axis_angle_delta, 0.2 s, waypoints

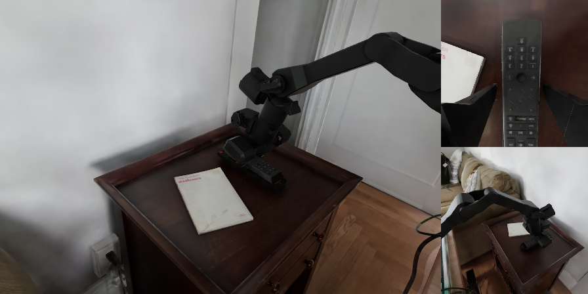R 546 -48 40, 31 0 -95, -1 -100 0, 65. Camera 173 455 442, 59 -62 -51, -69 -72 7

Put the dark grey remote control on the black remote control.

position: 0.0 0.0 1.1; rotation: -0.96 0.26 -0.12 0.1; gripper: 8.6
